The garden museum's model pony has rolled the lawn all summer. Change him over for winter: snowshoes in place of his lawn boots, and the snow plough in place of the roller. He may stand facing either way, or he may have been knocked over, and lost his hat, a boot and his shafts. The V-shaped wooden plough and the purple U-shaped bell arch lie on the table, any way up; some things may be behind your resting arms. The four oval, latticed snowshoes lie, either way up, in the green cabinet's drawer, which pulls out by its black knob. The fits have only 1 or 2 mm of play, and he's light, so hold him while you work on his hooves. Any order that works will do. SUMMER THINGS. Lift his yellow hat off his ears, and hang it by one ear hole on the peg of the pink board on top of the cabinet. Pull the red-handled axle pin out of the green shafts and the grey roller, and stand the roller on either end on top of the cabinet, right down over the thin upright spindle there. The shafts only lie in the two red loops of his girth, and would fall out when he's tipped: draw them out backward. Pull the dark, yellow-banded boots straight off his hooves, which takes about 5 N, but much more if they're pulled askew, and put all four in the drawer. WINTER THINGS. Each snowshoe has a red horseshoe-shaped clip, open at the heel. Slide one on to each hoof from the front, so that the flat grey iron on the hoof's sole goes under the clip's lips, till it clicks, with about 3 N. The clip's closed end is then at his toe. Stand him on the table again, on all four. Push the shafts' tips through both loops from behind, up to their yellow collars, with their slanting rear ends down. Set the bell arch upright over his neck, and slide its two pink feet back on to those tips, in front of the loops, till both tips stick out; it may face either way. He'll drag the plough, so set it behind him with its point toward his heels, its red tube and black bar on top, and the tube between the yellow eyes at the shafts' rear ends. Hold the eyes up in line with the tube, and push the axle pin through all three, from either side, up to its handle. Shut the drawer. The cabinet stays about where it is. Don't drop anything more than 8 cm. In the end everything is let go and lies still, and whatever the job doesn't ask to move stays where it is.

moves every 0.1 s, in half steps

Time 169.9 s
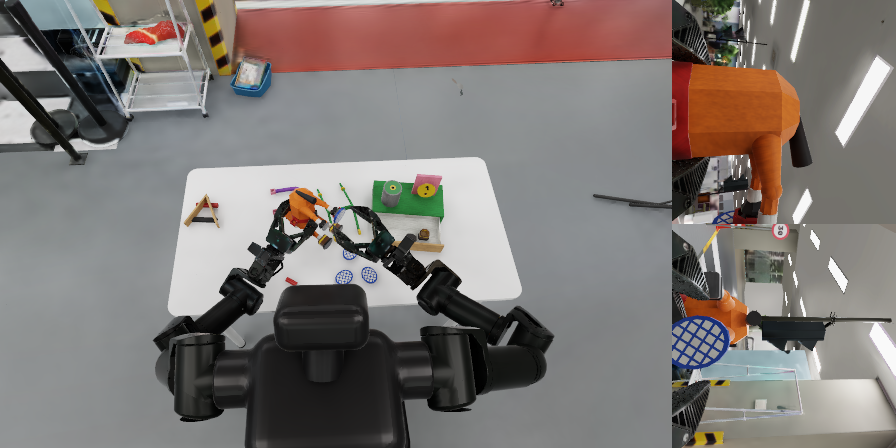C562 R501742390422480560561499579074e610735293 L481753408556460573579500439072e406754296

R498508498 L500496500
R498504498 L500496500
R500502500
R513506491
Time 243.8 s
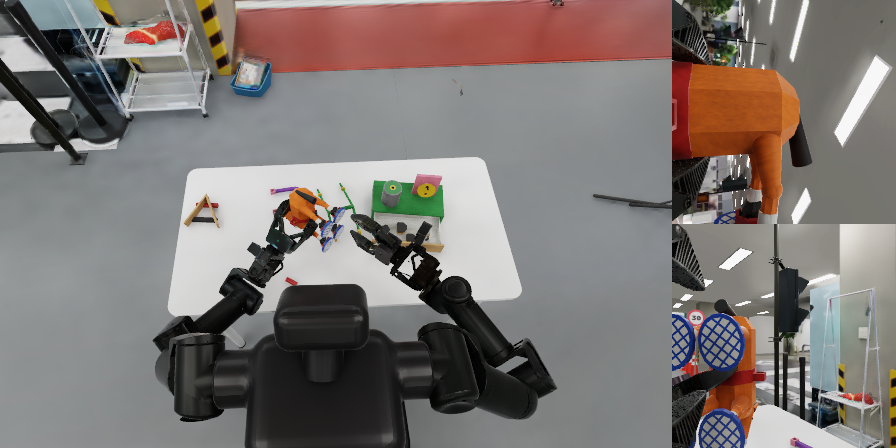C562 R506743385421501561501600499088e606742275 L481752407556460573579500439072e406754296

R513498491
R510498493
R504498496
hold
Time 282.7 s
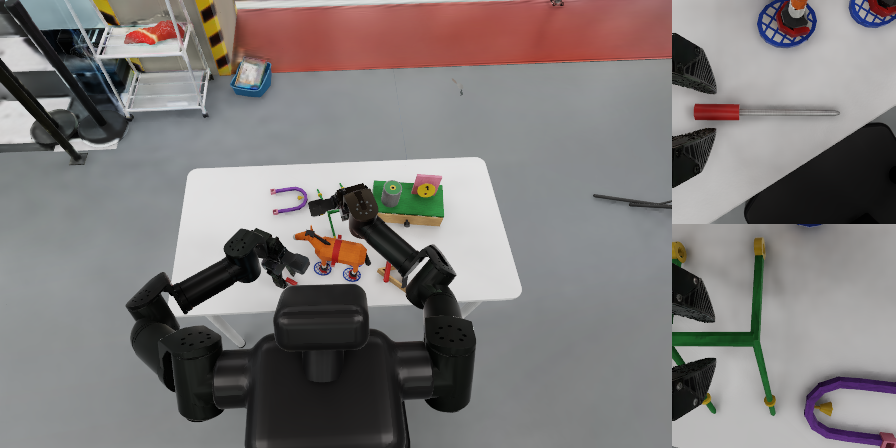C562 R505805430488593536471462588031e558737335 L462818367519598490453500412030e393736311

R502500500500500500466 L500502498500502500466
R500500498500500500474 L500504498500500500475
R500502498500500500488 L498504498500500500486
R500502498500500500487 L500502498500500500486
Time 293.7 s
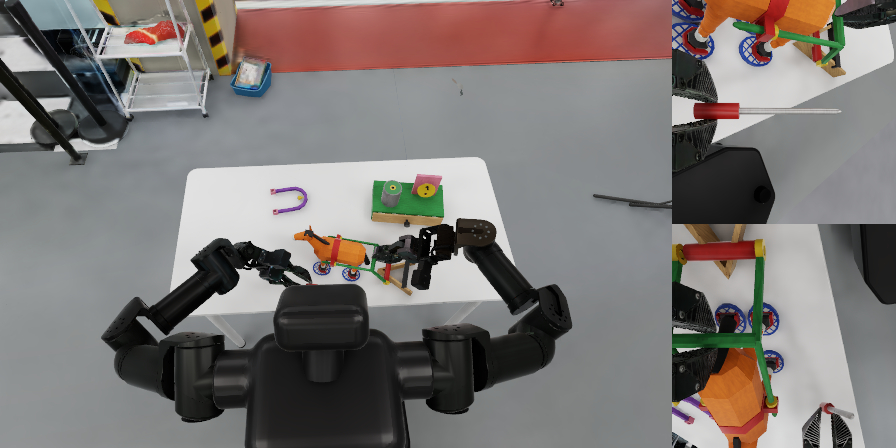C562 R531791377433573513428432515014e614724303 L482798354572568486475507404015e385737295

R502508500500500506490 L538506468482478475490
R500504500 L538504468479476479490
L540504468479474481490
L542502467479474481490
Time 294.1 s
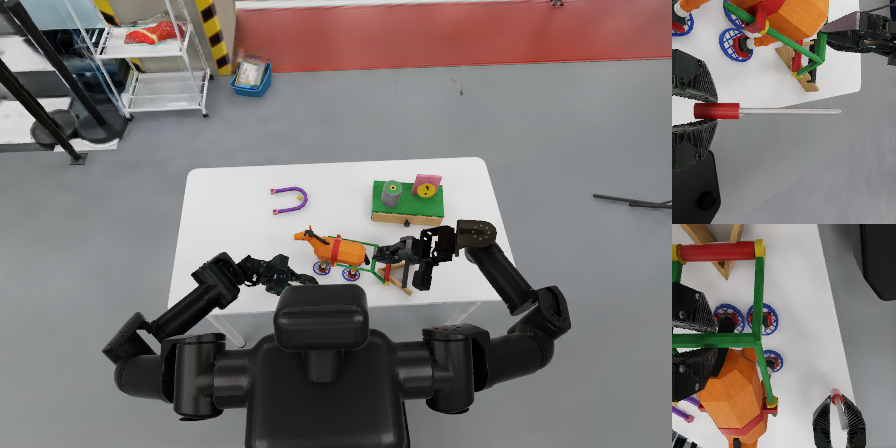C562 R531792377432572513430430515014e613724303 L490798349584554492493496400015e385741288

L542502465479474479490
L542502467479474479490
L542502467477474481490
L542500467477474485490
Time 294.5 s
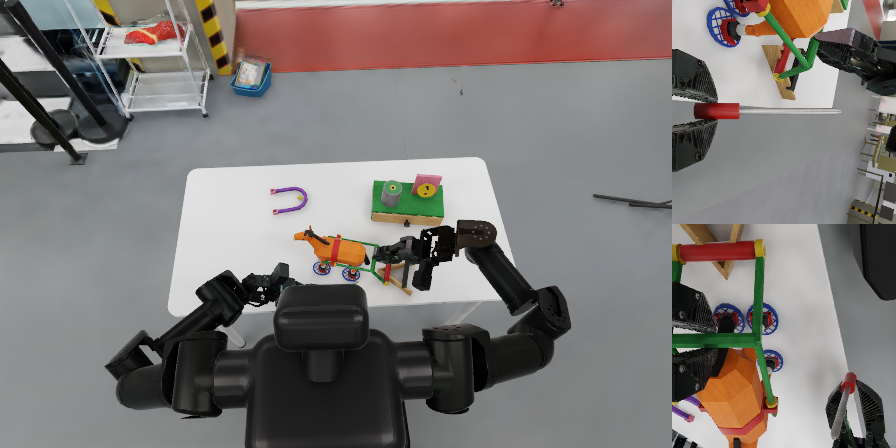C562 R531792377431572513430430515014e613724303 L499798343591541502511481402015e387744279

L540502466475474486490
L542500467473476490490
L540502466472476496490
L542498469472476498490
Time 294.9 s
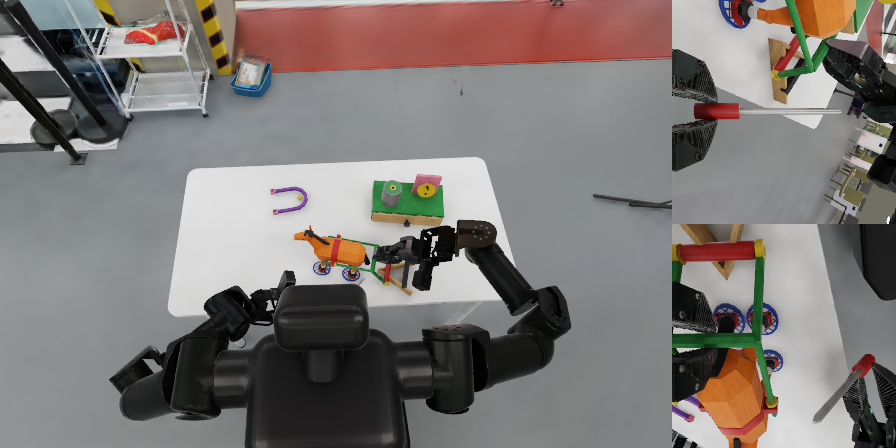C562 R531792377431572513430430515014e613724303 L507799338592538511527462411015e390748272

L542498467470476500490
L542498467470476502490
L542496469470478500490
L540496468470478500490
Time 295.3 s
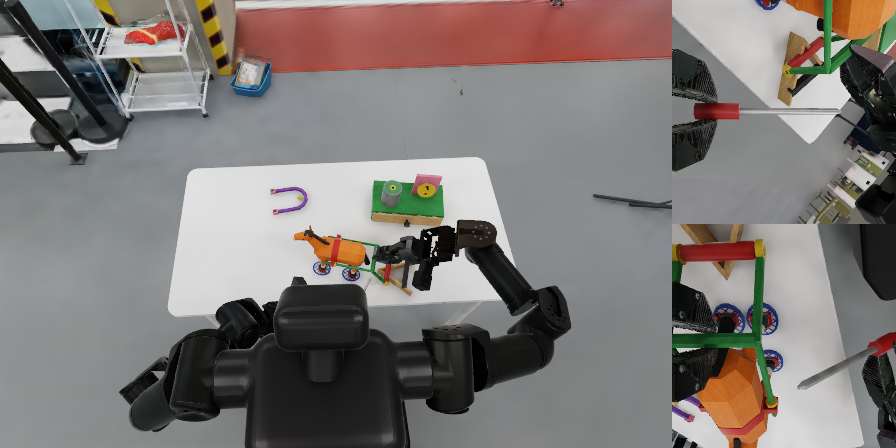C562 R531792377431572513430430515014e613724303 L515799332589542518542444428015e397752266

L540498472470476502490
L540502474470478504490e563530460
L540506476468480504490e572532464
L539512484467482508490
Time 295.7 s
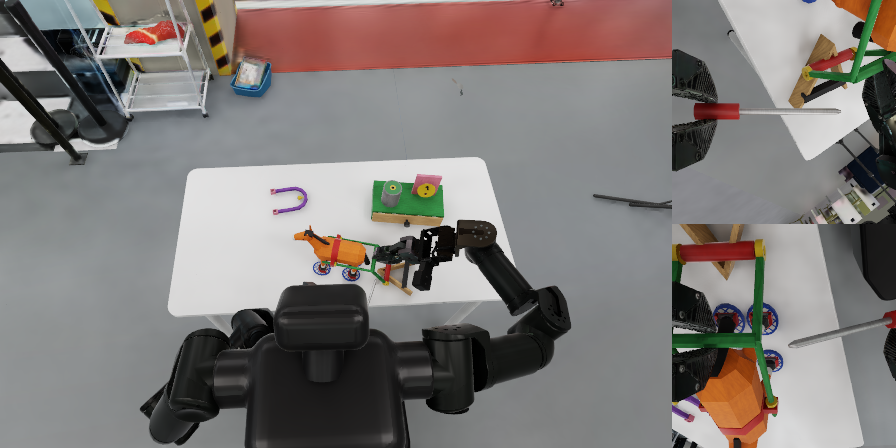C562 R531792377431572513430430515014e613724303 L523800327584551521554432450015e409758260

L539518488467486512490
L538522494467488512490
L536524500467488514490
L520518503479494509490
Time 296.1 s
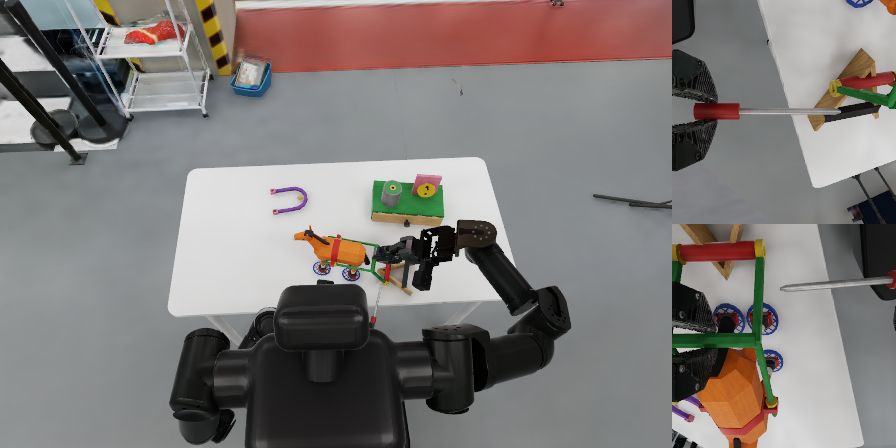C562 R531792377431572513430430515014e613724303 L530804325577562515563428470015e426763260

L518514505484496505490e516508529
L514522503483494509490e506506534
L520524499483496509490
L518518499488498505490
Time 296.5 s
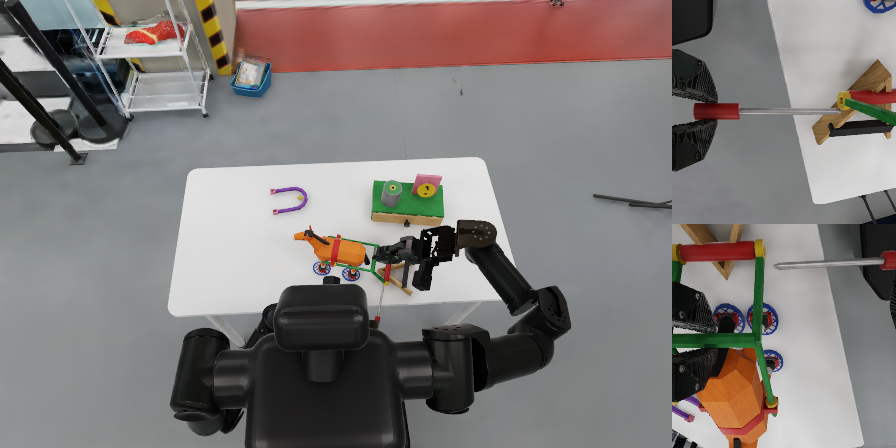C562 R531792377431572513430430515014e613724303 L533808326574567511567429481015e430765265

L512516503492498503490e492502526
L508516502494498504490e478500529
L504518502496500504490
L504510498
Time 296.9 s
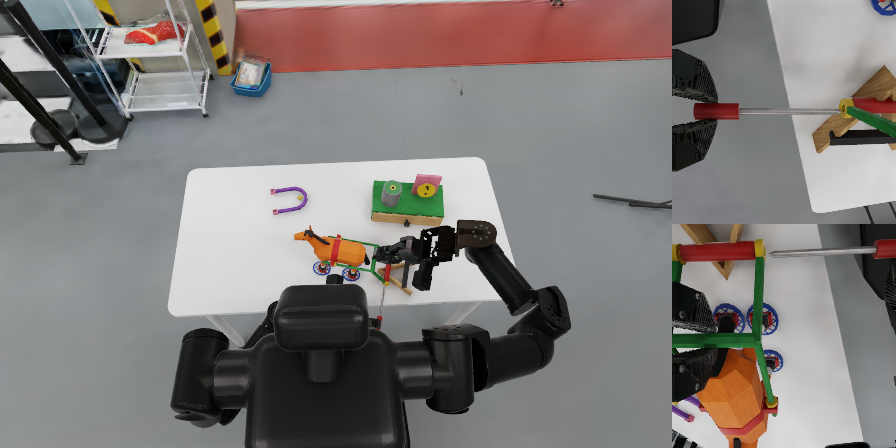C562 R531792377431572513430430515014e613724303 L535810327572568509569429484015e429765270

L502510502
L504512504e479498523
L502510504e479498521
L496508498
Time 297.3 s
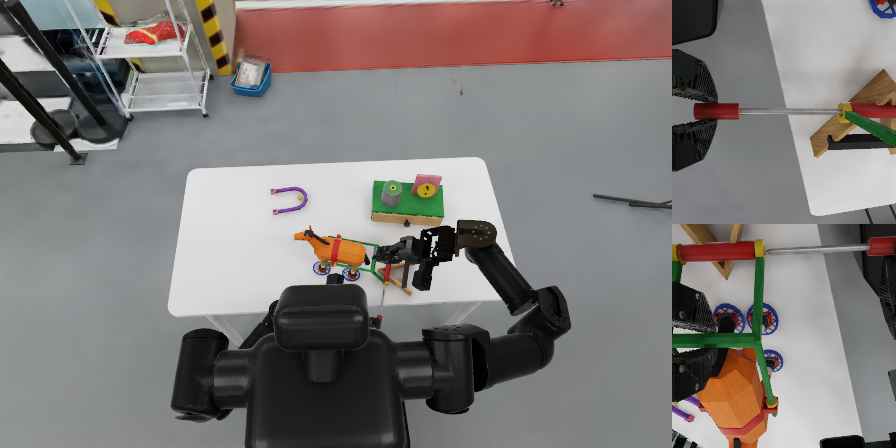C562 R531792377431572513430430515014e613724303 L535812328572568509569429484015e427765273

L500502496
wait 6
R500502502502500502490 L498500498498500500490
R502504502 L498500498496502500490
hold
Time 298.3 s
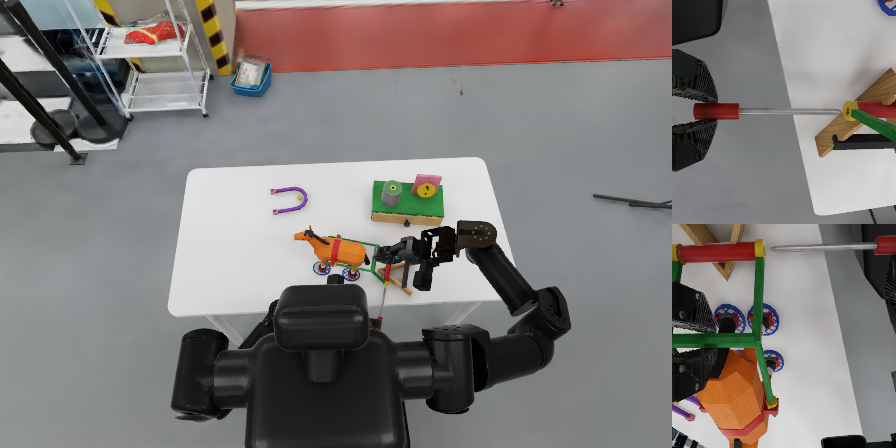C562 R531792377431571514431430515014e613725303 L535812327573568507569429485015e426765273

L498500504e491498509
L500500504e487498513
L502500504
L503500508
